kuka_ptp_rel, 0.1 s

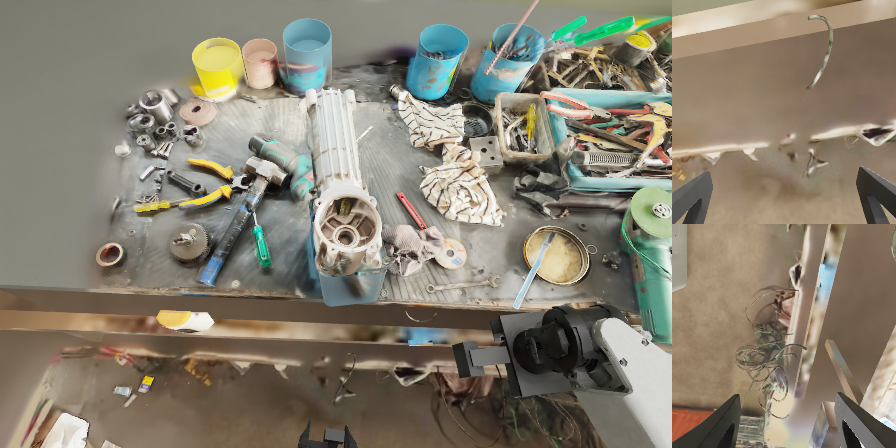R joints -104 -14 95 57 -7 -30 97, 729 15 64, 1 -1 -100, 98 22 1, 57. L joints -6 8 0 -98 -1 41 1, 595 279 -403, 77 6 -63, -3 -99 -13, 89. Torso joints -415. Base. Camera 621 272 686, 44 4 -90, 12 -99 1

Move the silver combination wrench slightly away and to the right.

R: GRIP(57.6)
L: GRIP(89.1)
SET_base({forward 4.4, left 1.4, turn_left 0.00})
